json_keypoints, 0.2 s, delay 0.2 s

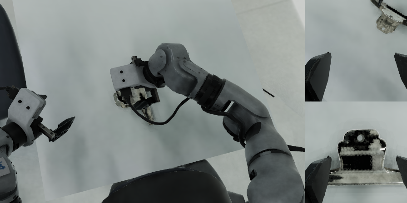R 297 7 36, -1 53 -85, 100 -1 -2, 80. L 282 174 107, 44 -60 -66, -78 -62 4, 78. Camera 103 8 722, 22 -6 -97, -28 -96 0
{"right": {"points": [297.8, -56.7, 137.9, 246.7, 7.3, 37.0, 346.5, 6.2, 35.2]}, "left": {"points": [229.0, 245.8, 187.1, 243.9, 143.2, 109.3, 320.7, 204.3, 105.4]}}

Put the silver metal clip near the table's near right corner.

{"right": {"points": [295.6, -52.5, 126.2, 244.1, 11.1, 25.3, 343.9, 10.7, 23.4]}, "left": {"points": [229.1, 245.5, 187.2, 243.3, 142.5, 109.3, 321.4, 204.6, 105.5]}}
